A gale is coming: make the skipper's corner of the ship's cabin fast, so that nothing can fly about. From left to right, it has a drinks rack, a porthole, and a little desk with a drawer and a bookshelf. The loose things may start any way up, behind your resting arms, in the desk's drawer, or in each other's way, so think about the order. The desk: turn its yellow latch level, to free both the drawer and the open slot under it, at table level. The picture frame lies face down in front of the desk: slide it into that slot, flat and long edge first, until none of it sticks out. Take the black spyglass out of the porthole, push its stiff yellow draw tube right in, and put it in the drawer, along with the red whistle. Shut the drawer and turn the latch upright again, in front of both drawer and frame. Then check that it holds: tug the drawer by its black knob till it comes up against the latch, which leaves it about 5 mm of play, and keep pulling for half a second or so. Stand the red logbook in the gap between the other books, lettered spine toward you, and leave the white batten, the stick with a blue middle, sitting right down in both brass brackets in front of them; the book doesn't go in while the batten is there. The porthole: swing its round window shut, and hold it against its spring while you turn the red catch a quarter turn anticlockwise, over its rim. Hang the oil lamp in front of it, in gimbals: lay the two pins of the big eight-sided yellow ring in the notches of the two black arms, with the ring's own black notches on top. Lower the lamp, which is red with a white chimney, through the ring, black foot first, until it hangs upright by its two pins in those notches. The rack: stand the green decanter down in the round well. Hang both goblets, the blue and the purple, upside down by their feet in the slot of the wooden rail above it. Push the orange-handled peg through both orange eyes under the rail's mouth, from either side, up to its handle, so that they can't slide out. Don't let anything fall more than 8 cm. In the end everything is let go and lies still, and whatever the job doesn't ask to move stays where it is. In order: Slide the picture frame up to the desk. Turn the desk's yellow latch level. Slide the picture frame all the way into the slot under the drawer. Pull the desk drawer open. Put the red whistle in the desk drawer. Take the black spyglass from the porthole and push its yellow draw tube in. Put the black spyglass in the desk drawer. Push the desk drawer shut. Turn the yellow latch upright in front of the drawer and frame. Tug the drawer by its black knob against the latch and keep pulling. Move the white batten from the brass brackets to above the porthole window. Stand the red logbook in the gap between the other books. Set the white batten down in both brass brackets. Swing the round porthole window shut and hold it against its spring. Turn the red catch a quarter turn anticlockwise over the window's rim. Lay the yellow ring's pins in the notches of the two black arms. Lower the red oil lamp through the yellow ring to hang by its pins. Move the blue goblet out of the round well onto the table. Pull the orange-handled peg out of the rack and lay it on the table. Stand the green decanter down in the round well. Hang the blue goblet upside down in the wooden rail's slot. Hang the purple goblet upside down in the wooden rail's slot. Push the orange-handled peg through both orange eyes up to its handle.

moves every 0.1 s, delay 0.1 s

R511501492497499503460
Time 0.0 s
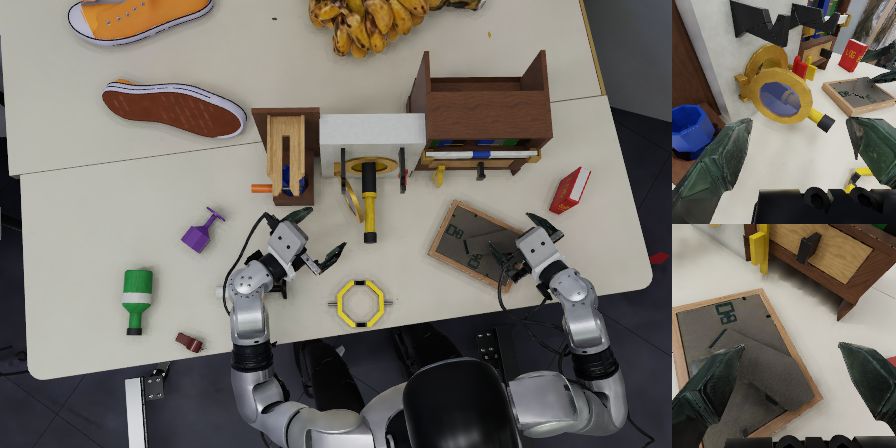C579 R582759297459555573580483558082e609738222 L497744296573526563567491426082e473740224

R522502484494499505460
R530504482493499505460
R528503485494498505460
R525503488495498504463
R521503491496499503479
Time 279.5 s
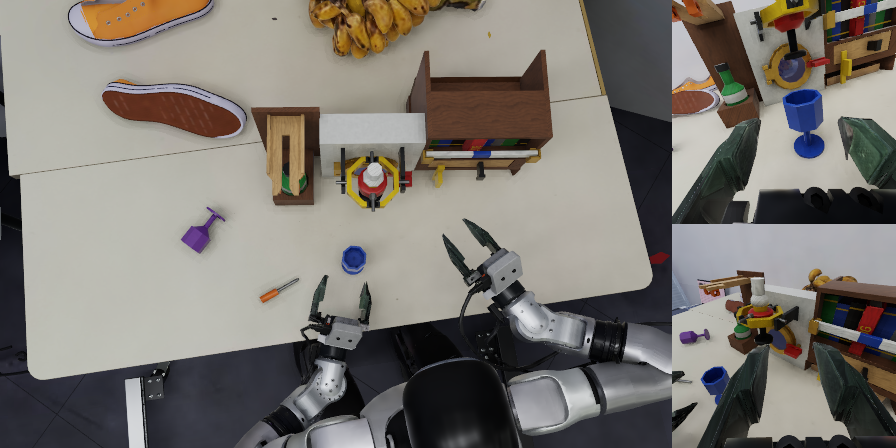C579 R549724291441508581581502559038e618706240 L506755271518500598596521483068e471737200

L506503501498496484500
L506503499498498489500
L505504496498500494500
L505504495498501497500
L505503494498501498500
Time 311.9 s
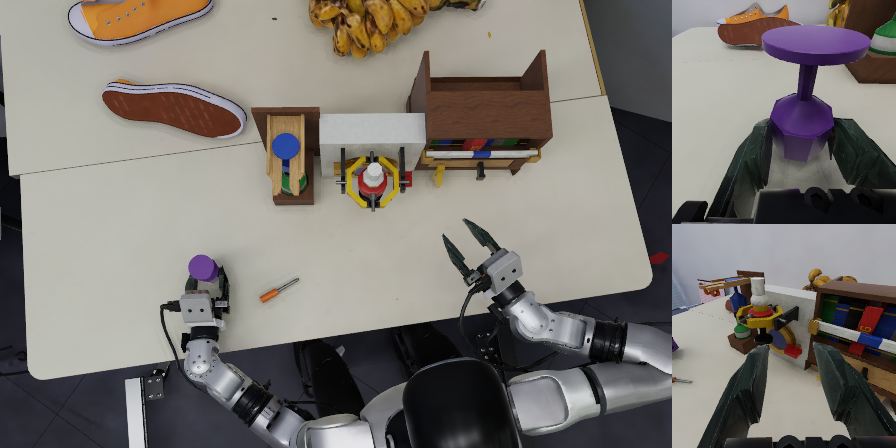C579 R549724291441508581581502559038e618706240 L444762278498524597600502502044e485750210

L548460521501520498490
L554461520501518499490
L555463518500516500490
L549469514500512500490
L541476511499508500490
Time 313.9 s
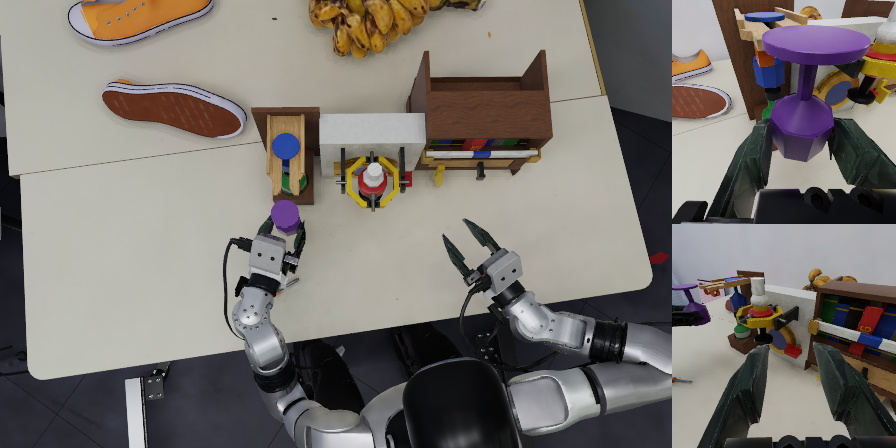C579 R549724291441508581581502559038e618706240 L481735295529524593595502470044e483747224

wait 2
L501498508500502500490
L501499516499503500490
L500501523
L498503524
L498503516
L496503514
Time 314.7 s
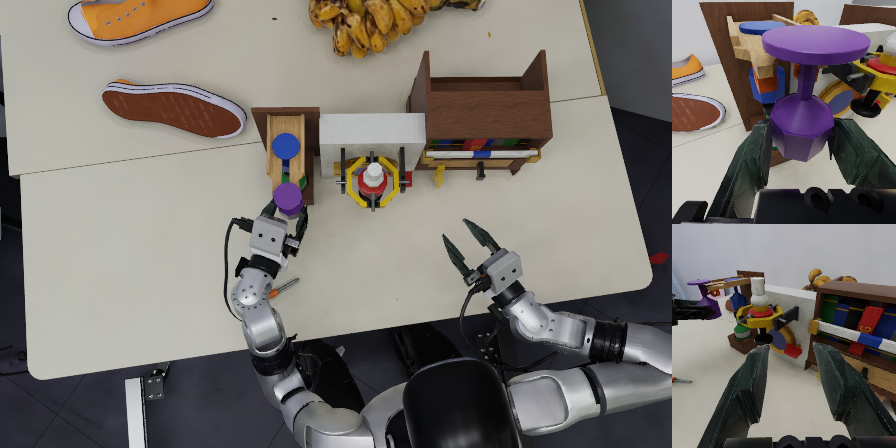C579 R549724291441508581581502559038e618706240 L482734303533524591594501466044e482745230

L497501514
L497500515
L499501512
L499501509
L499501509
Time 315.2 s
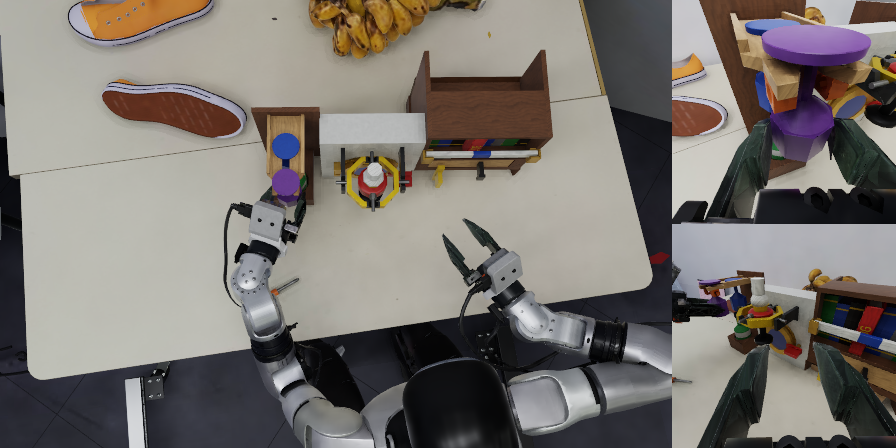C579 R549724291441508581581502559038e618706240 L481734308532525591594501467044e482743233

L500501509
L500501509
L500501509
L500500506
L500500504
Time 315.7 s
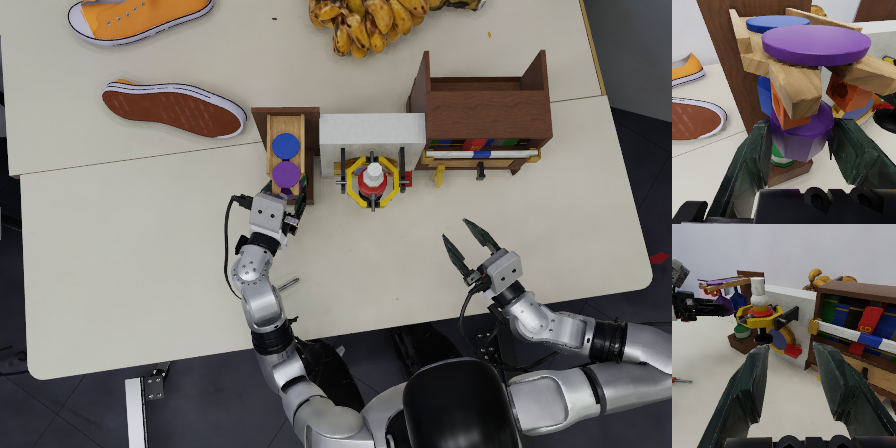C579 R549724291441508581581502559038e618706240 L481735312532525591594501467044e482742235

L500499502501500501514
L500499501501500501514
L500498501501500500511
hold
hold
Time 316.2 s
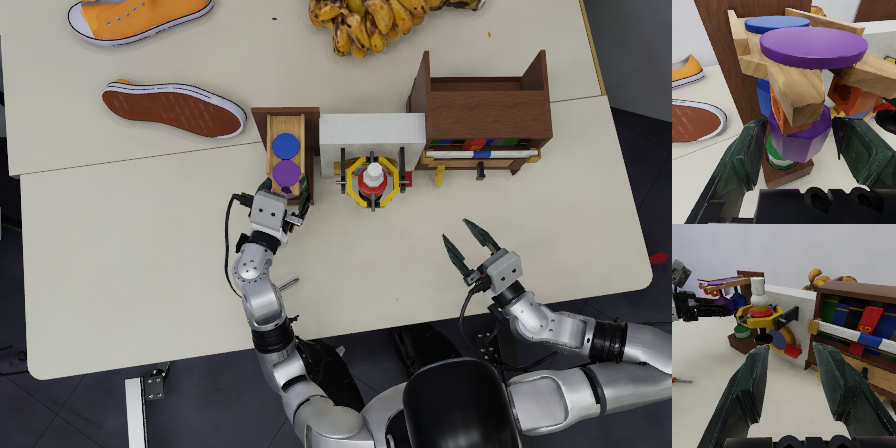C579 R549724291441508581581502559038e618707240 L482735312532525591594501466057e482742235

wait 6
R493508506504494501493 L496497490
R486515512509488502493 L493494480
R482528514510488500500 L493493475
R482538510508490498500 L494492476
R482539506506492498500 L495494479
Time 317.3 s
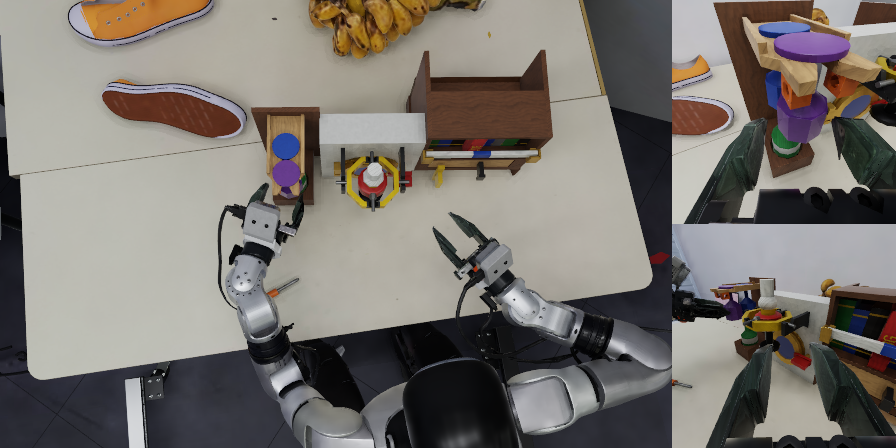C579 R544728294433498574574500567032e616720241 L479733307531524592595502468057e481743232

R481538502504495498500 L496501478496504502468
R479535499503497499500 L497509476493506505468
R478534497502497500500 L497513476491507507480
R475532496501499501500 L500515479490508507500
R472530495500500502500 L501515481490508508500
